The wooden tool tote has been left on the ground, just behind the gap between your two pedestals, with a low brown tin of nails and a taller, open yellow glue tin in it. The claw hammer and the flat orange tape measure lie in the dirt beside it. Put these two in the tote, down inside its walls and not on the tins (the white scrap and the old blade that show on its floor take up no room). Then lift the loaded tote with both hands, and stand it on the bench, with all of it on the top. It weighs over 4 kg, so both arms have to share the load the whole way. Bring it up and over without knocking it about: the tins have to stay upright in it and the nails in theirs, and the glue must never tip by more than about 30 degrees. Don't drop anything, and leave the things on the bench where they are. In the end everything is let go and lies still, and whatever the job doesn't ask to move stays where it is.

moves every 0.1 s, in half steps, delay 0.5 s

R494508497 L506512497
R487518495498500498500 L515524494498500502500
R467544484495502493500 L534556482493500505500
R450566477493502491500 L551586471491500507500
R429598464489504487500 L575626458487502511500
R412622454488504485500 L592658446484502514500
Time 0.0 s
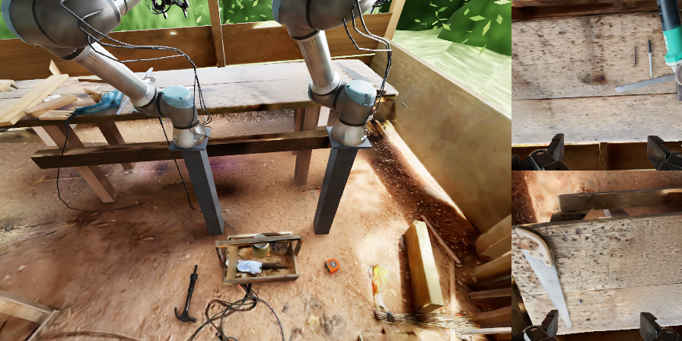C544 R614552551499588547400497504088 L406549557503588548400502502087

R401640445486504482500 L603680437482502516500
R396650440486502480500 L610692431482502518500
R396654436486502480500 L613698426484504518500
R397656433486502480500 L613700422486504521500
R399658431488502481500 L612700415486504521500
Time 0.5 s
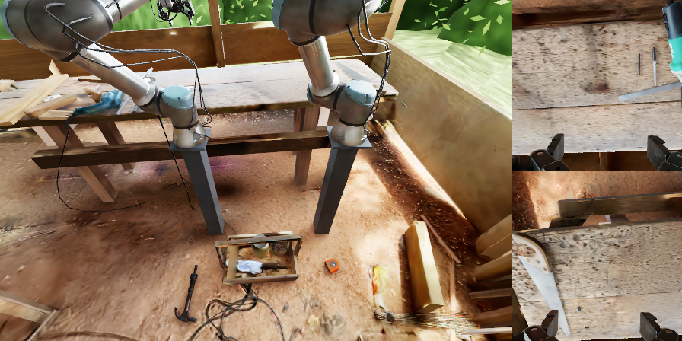C544 R607561548503590544400501505088 L413561554500590544400499502087

R401658427488500481500 L612698412488504521500
R404660423488500481500 L609696403490504521500
R406662419490500481500 L607694399490504521500
R407662415490498481500 L601692388492504521500
R409662412490498481500 L597688382494504521500
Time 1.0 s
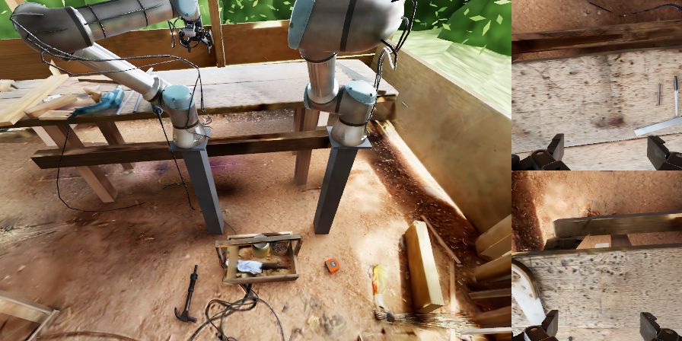C544 R591584538512592537401511506088 L430590543492593536401490505087

R412662404490498481500 L589686369496504520500
R412662398490496481500 L581682360496504520500
R417662392492496481500 L571678349498502520500
R420662387492494481500 L563674342500502520500
R425662379494494481500 L552668333502502518500
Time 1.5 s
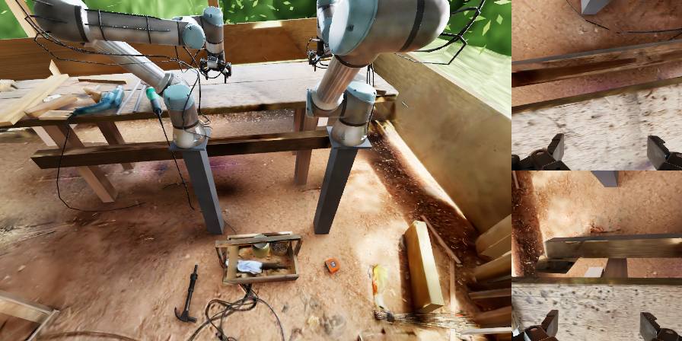C544 R577609527521593531402521505088 L447620528483594530402480507087

R429660376494494483500 L543664326502504516500
R436660368494494483500 L527660320504504515500
R442658365496494483500 L518656315504504515500
R451658360496494485500 L502654313505504513500
R457658357498494486500 L492654312505502511500
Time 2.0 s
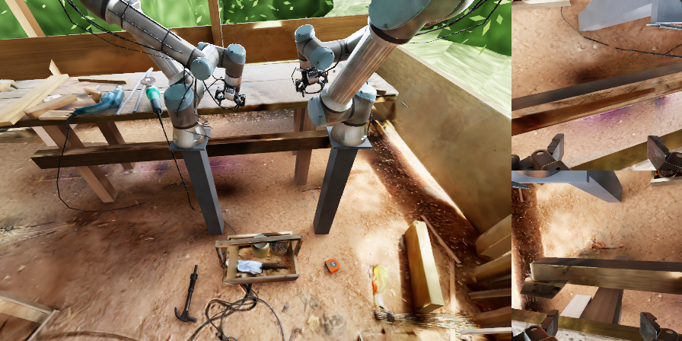C544 R565631513529592527404529502088 L459644508475592529405471509087

R466658353497494488500 L478654313505502509500
R474658350497494488500 L468654313505502507500
R482660351499494490500 L460656315506502505500
R486660350499494492500 L451658318
R494664352501494494500 L443662323502502500500
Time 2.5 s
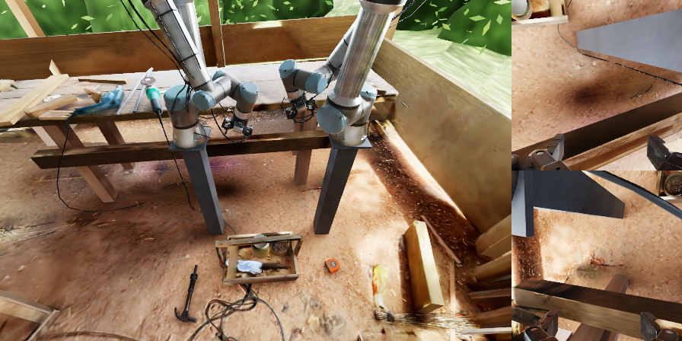C544 R554657492536590525408538497088 L465671478468589531408463511087

R500666353500494496500 L436664326
R509668356500492498500 L430668331500500496500
R515672359502492498500 L425670337498500496500
R525676360502492502500 L420674343497500494500
R531680363502494502500 L416676348497500494500
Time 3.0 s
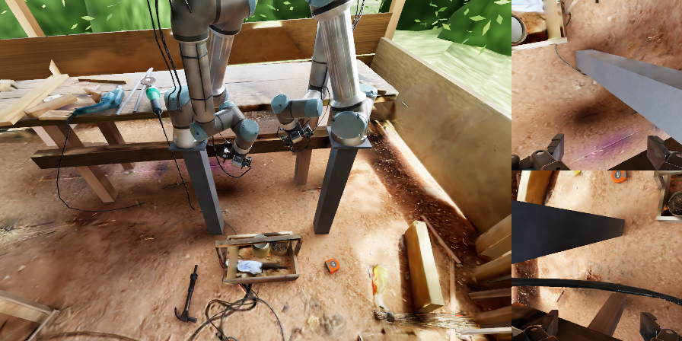C544 R549681470540588525410543494088 L460694450466588534409460511087

R541682366501494506500 L413680354495500493500
R548686368501494508500 L411682358493498493500
R558688371501492510500 L408684361493498493500
R564690376499492512500 L406686365491498491500
R571692381498492514500 L404688369491496491493
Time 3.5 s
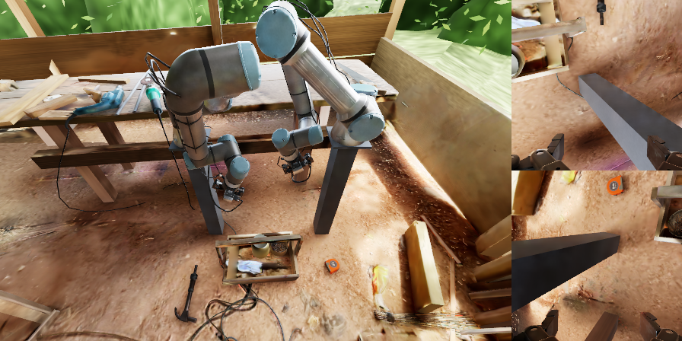C544 R550704450540588527410544491088 L451717426468589533408462511087

R577694386498492516500 L401688371489496491493
R582696390496492518500 L399688374489496491487
R588698397496492520500 L399690376487494491487
R591700401494492519500 L396690380487494491486
R594700408492490521500 L396692382487494491487
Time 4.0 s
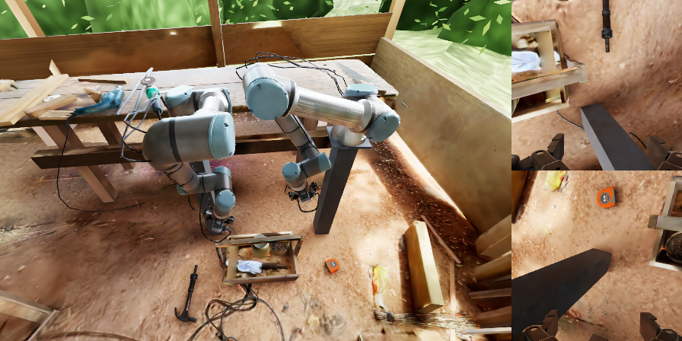C544 R558735429534589529409539488088 L437747402471591529406467512087

R598702412491490523500 L393694388485492490485
R600702416489490523500 L393694392485492490486
R601704420487490525500 L393696396485490490485
R601704424487490525500 L392698400483490490486
R602704429485490525500 L391698406483490490485
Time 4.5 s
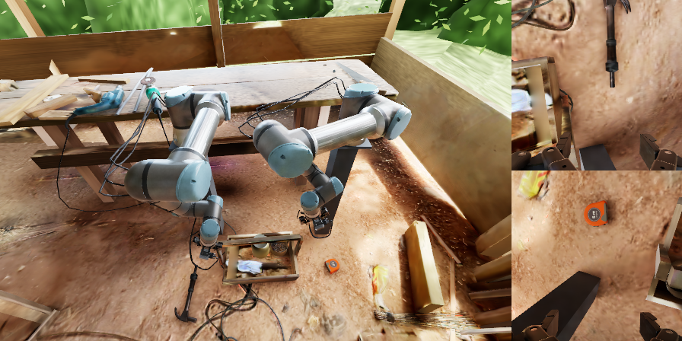C544 R570764413524593529406530483088 L422775383475594523404472511074

R602704431483490524500 L389698408483490490486
R597690438483490524500 L396684418483490490492
R590676445484492522500 L403668425485490490493
R573640460486494519500 L424632443487492493500
R556608470489494513500 L440600457490494495500
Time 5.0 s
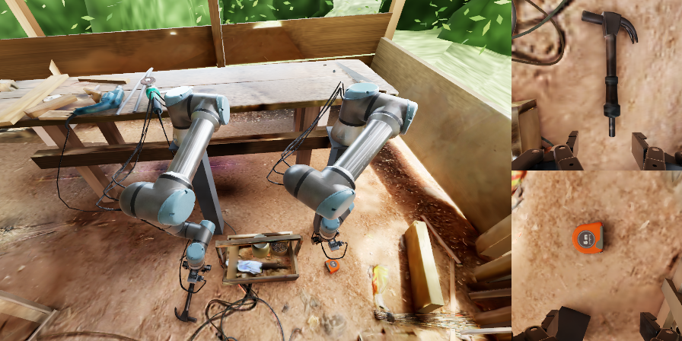C544 R584795400510596524404516476088 L406805366480597514403478508054

R536570482493496509500 L463566474494496497500
R521542490495498506500 L477540485
R513522495 L488522495
R506510499 L494510499
R502504500 L498506502
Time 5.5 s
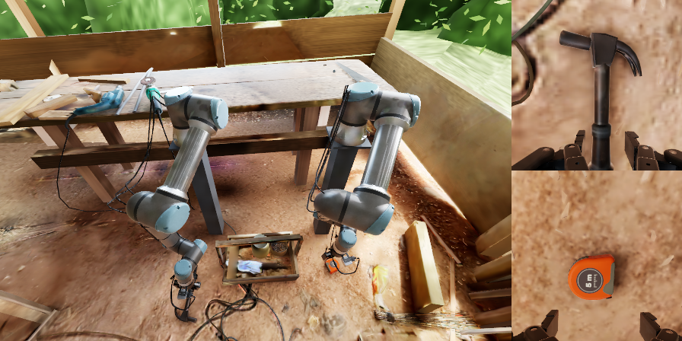C544 R597821391498599516404503471088 L391830355484599505402483505046

hold
hold
hold
hold
hold
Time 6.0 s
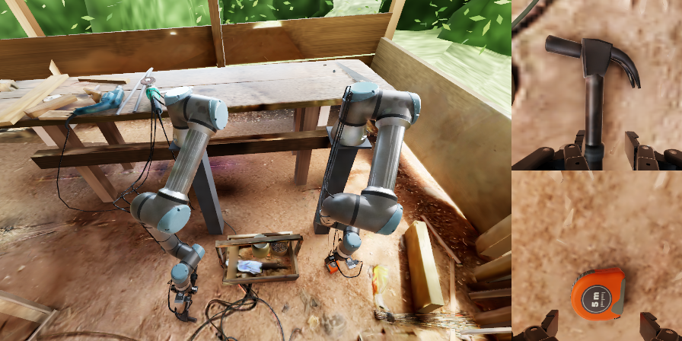C544 R600826390496599514404500471088 L388834353484599503401484504046

R500502500498500498500 L502496498
R502504500496498496500 L502494496
R502512498493498489500 L505494488
R504518496489496487500 L506494483502500500500
R502532496489496487500 L506506481
R502542498491496489500 L504520482
R502556498495498491500 L502540484
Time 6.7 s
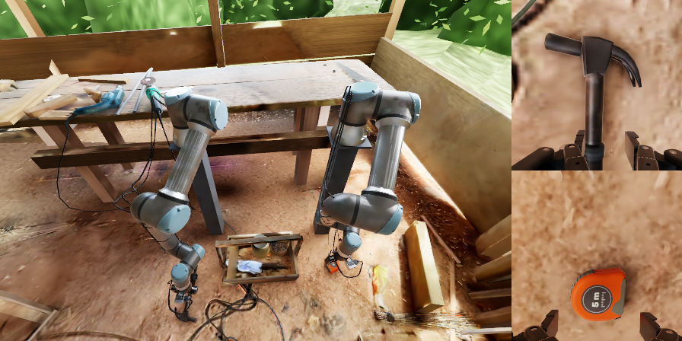C544 R600826390496599514404500471088 L389835353484599504401484504046

R502566498496500496500 L503558494
R502568500 L502562496
R502564500 L502560498
R500554500 L502552498
R500544500 L500542500
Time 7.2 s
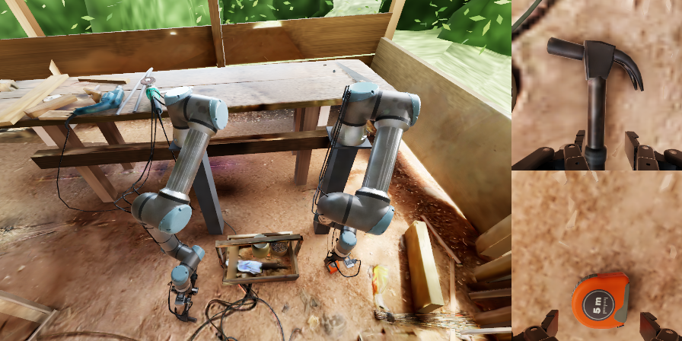C544 R600830390502600509405504469088 L389836351484599505401484504046

R500534500 L500532500
R500526500 L500526500
R502516500 L500516500
R502506500 L500508498
R502498500500500500460 L500502498502498502463
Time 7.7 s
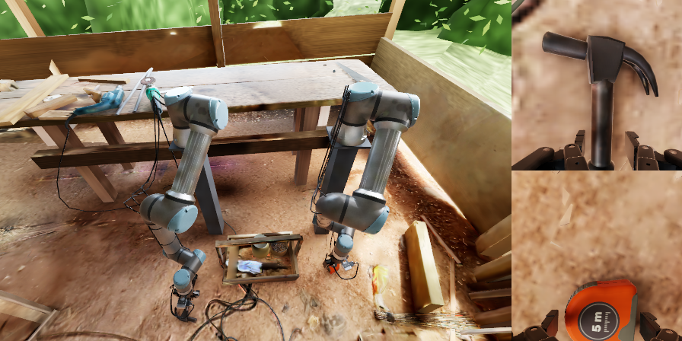C544 R600840390502600509405505469088 L390844351484599505401484504046

R502492500500500500460 L500498498502498502463
R500492500500500500460 L500498498502498502460
R500492498 L500498498500500500460
R500494496500500500460 L500498498500500500467
R498496496500500500460 L500498496500500500475
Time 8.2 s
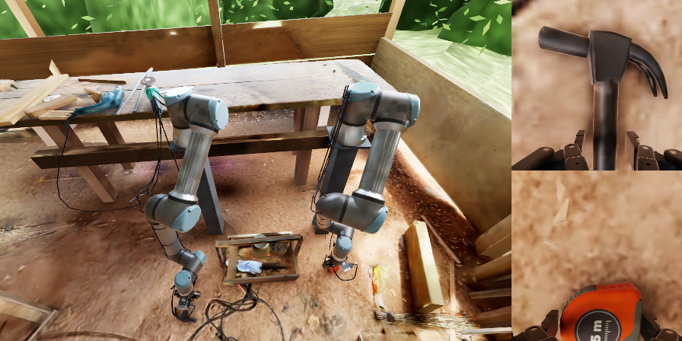C544 R600843390502600509405505469088 L390847351484599505401484504046

R498498496500500500460 L498498496500500500475
L498498496500500500475
L498498496
L498498496
hold
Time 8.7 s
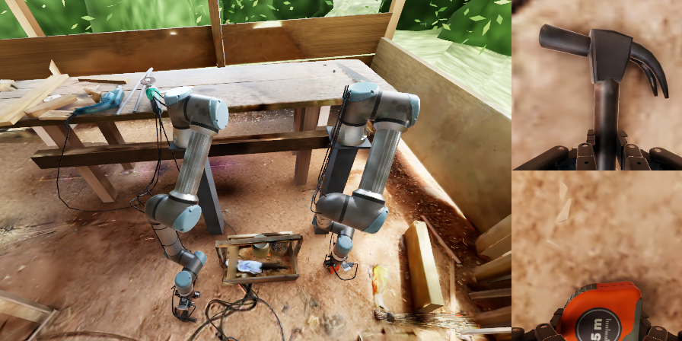C544 R600842390502600509405505469076 L390847351484599505401484504025

hold
R500488500 L500488500
R498476500 L502478500
R474448495502504498490 L517444496500508500490
R453422491504510498490 L529412491500516500490
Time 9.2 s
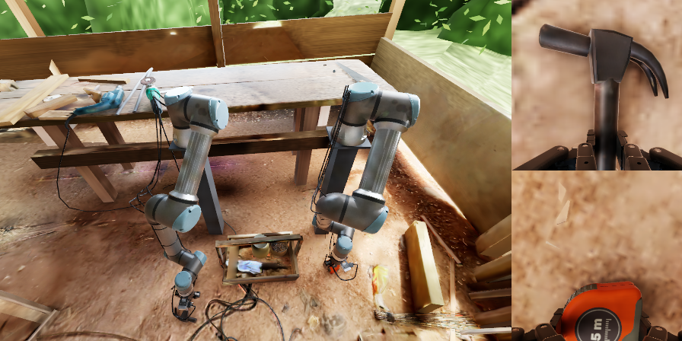C544 R600842390502600509405505469076 L390847351484599506401484504025

R423412486506516497490 L566386489502538502490
R401410483508520497490 L596368486504554504490
R407426484506520497490 L629374498507574509490
R419444487506518497490 L654384509509586511490
R445464492504512498490 L672406531510594515490
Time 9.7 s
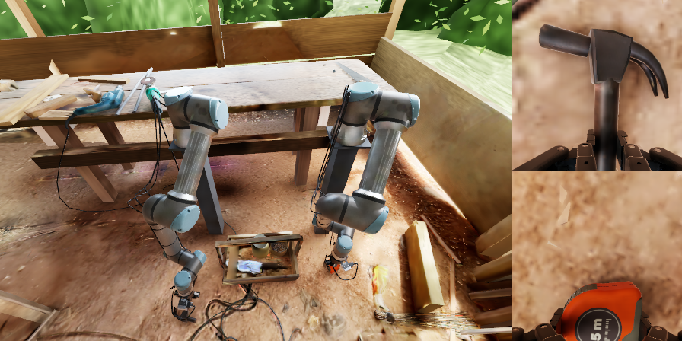C544 R599838390503600509405506470076 L391843351484599506401484505025

R466478496502508498490 L682426550510600517490
R480488498 L676446567510596519490
R490494501 L668464583510592521490
R494498499 L637478577508574519490
L607488568506558517490
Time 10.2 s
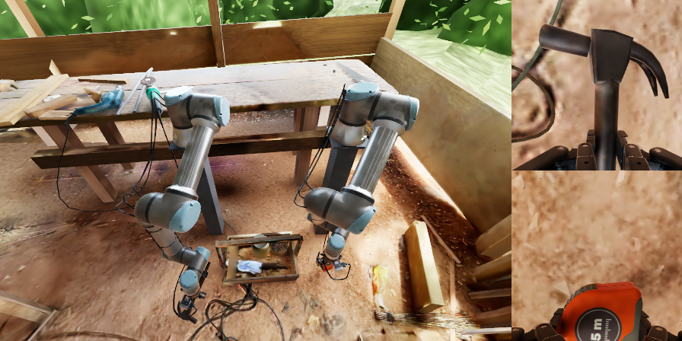C544 R586826387506599512402508479076 L408825349484598514409480537025

L569494548505538511490
L541496531503522506490
L520498518502512504490
L509500509500506502490
L503500506
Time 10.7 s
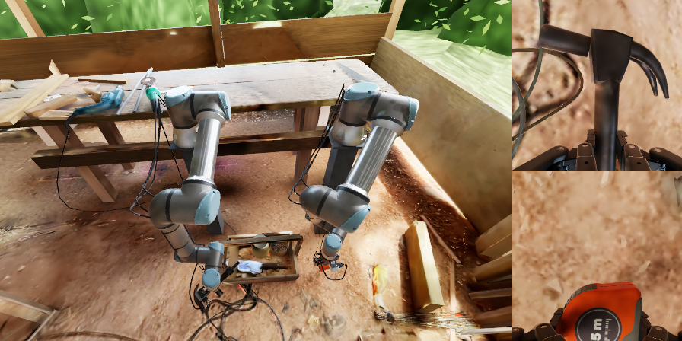C544 R584825387506599513402509481076 L432818359484595526438470572025

L502500504
hold
hold
hold
hold
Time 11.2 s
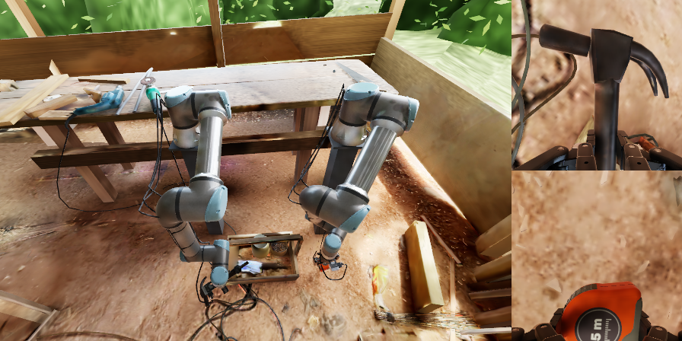C544 R584825387506599513402509481076 L437818362484595528446468578025

hold
R488496501502502500490
R474494499502506498490
R432482497506514499490
R394472493508522497490
R346462489511530495490
R310454490513536493490
R287462499513540493490
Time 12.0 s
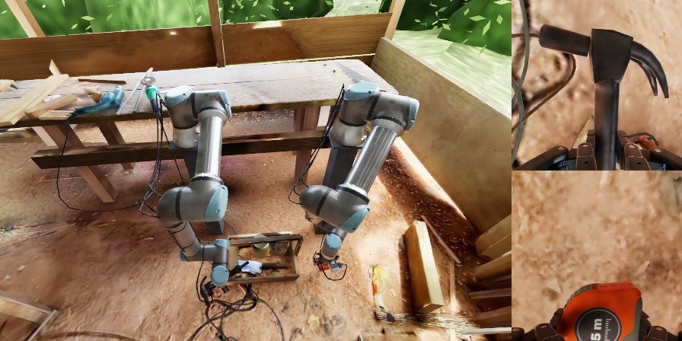C544 R584825387507599513402509482076 L437818363484595528446468578025

R272470508515542492490
R271498519513542491490
R275522530513542491490
R292548542511538491490
R309566552511534493490
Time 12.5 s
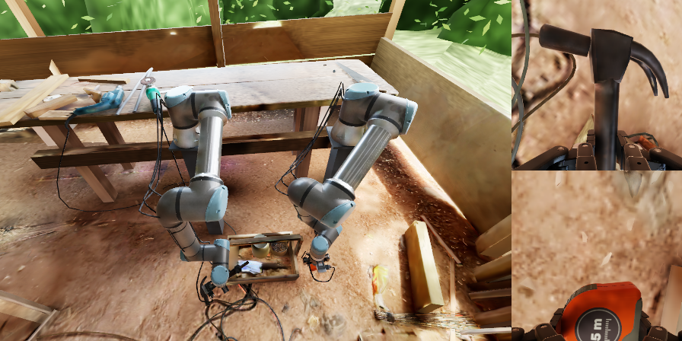C544 R564820385511598517401512496076 L437818363484595528446468578025

R341576539507528493490
R365578524503524494490
R398574499498520496490
R422568479496516496490
R448560474496512498490
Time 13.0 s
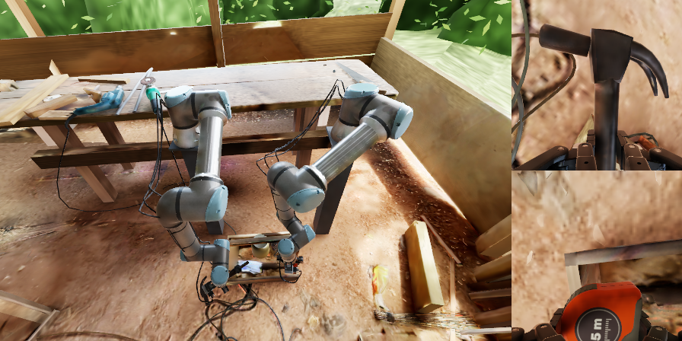C544 R531823388519596520403516518076 L437818363484595528446468578025

R468554476498508498490
R486546484
R497540494
R502528496
R502520500
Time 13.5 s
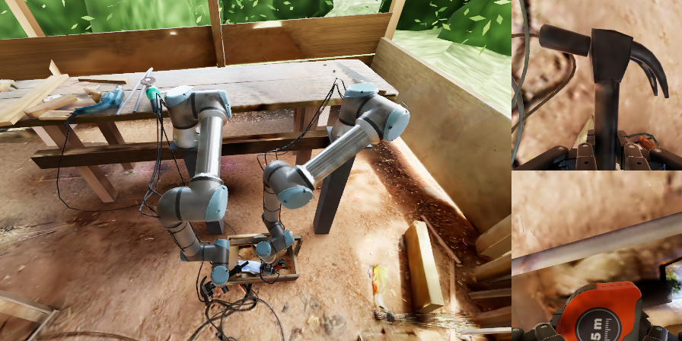C544 R513834389524595518406518528076 L437818363484595528446468578025

R502512500500500500514
R502506500500500500512
R502502500500500500512
R502502500500500500512
R502500500500500500512
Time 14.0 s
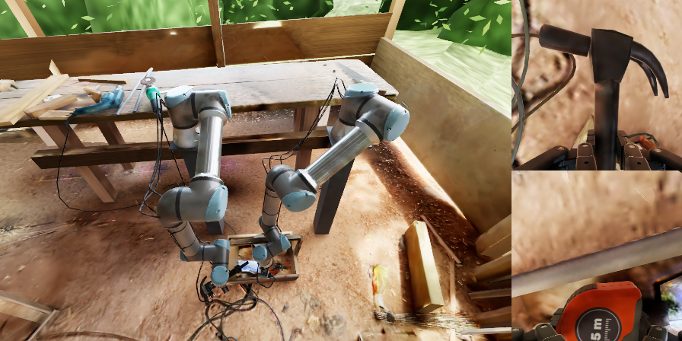C544 R512840388525595517407519530076 L437818363484595528446468578025

hold
hold
hold
hold
hold
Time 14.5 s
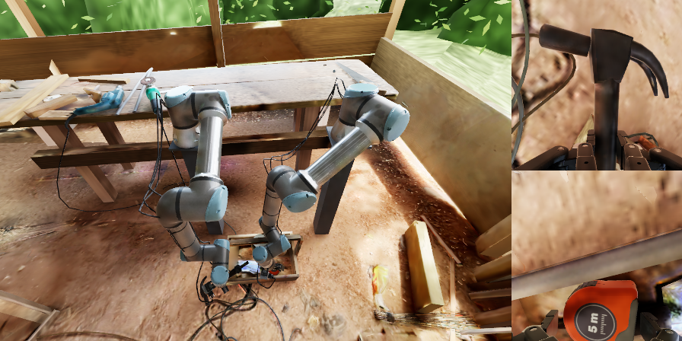C544 R512841388525595517407519530088 L437818363484595528446468578025

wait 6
R496488498
R496478496
R511452495502508502500
R525430493504514504500
R555404492507530511500
R581386493508544515500
R586368483510556519500 L511500507502504500490
R585356475512564521500 L523500515502508502490
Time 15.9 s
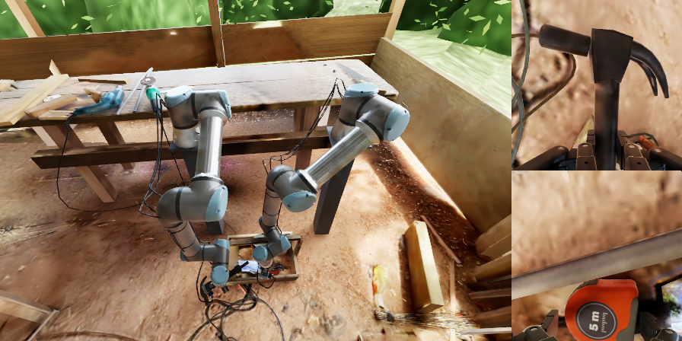C544 R512839387525595517407519530088 L437818363484595528446468578025

R561334456512574523500 L554500536503522506490
R539318440511582525500 L585500555503534512490
R524306444509590527500 L622500584502550518490
R519298452507596529500 L650502605504562523490
R522306484507602529500 L664510618503568525490
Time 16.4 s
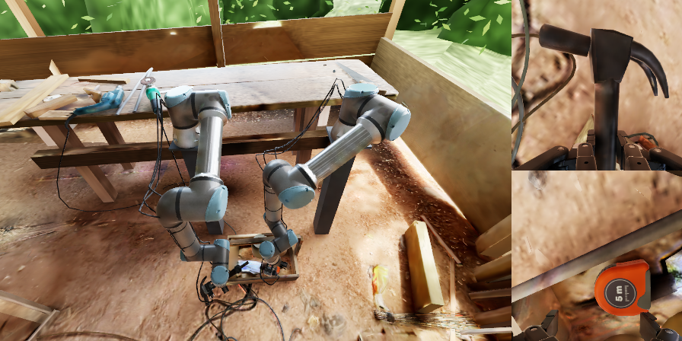C544 R521823385521596516414511549088 L438818363484595528447468578025

R527316513505604529500 L670518625503572526490
R527348549503606526500 L655532629504560521490
R524376577503608525500 L636546633504550515490
R518414594502602522500 L616560617504528504490
R515444602500594518500 L600572599505512494490
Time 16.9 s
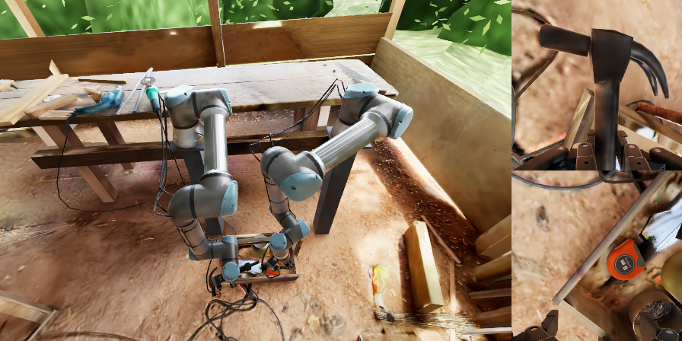C544 R526798378515598514439498579088 L451818372484593533465464586025

R510468590500576514500 L579580569503496488490
R510484574501558510500 L566586543504484484490
R511494551501538506500 L545580527502482484490
R508500533500522504500 L530572517501484488490
R506502519500512502500 L519558514501488492490
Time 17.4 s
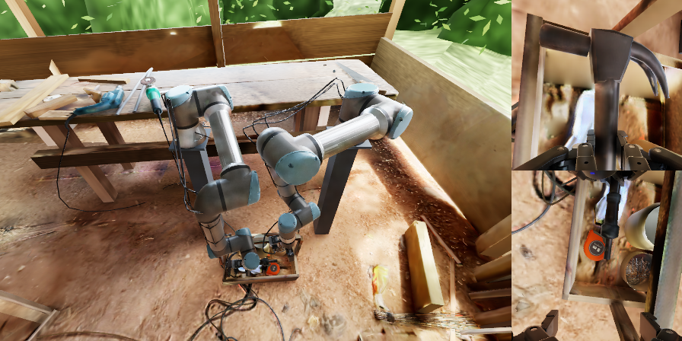C544 R529777385508599509490491599088 L474823391486591539495460592025

R505502511 L511546513501492494490
R503502506 L505532511
R504502504 L503520508
R504502502 L501510506500498498521
L502506504500500500521
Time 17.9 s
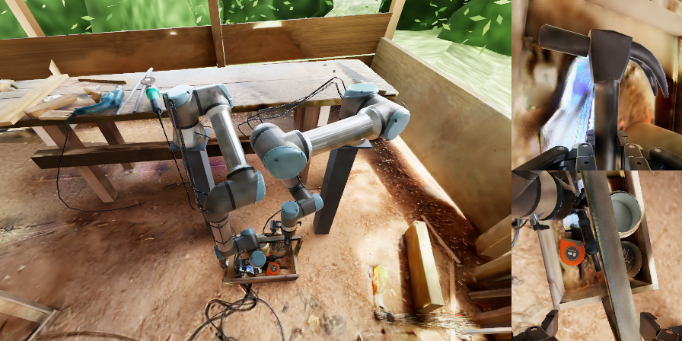C544 R530773395505600507520492598088 L483836398490591539486460590025

L502502502500500500521
L500502502500500500521
L500500502500500500515
hold
hold
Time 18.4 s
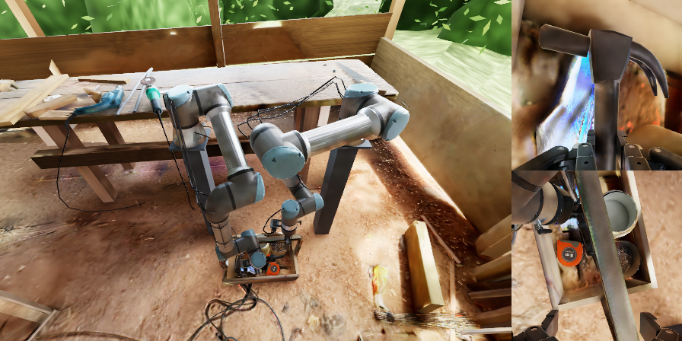C544 R530774396505600507521492597088 L484840399491592539484460590025

hold
hold
hold
hold
hold
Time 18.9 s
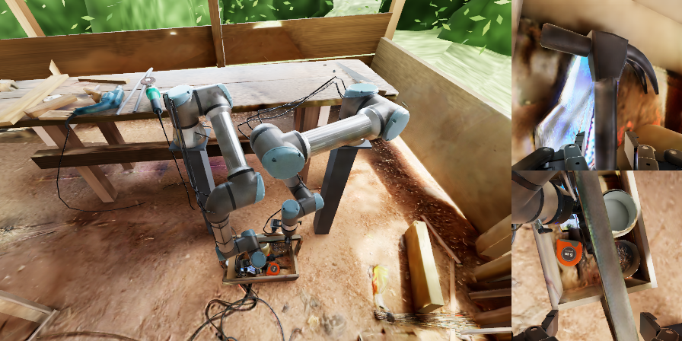C544 R531774396505600507521492597088 L484840399491592539484460590046

L500500496
L500500496
L500500496
L500500496
L500500496
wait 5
L501486494
L501474488
